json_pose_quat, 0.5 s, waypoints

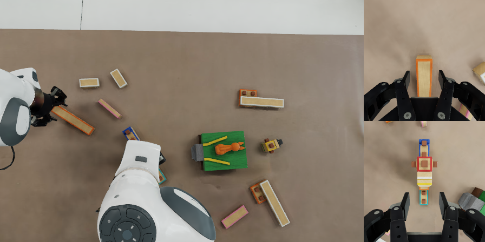R 431 101 231, 22 13 -97, 57 -82 1, 48. L 606 419 40, 0 0 -100, 84 -54 0, 58. Camera 452 1 864, 15 -2 -99, 0 -100 2
{"right": {"position": [0.431, 0.101, 0.231], "rotation": [0.031, -0.946, -0.298, -0.124], "gripper": 0.048}, "left": {"position": [0.606, 0.419, 0.040], "rotation": [0.001, 0.876, 0.482, -0.001], "gripper": 0.058}}

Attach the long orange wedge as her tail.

{"right": {"position": [0.432, 0.102, 0.231], "rotation": [0.031, -0.946, -0.297, -0.123], "gripper": 0.047}, "left": {"position": [0.606, 0.418, 0.021], "rotation": [0.001, 0.876, 0.483, -0.001]}}
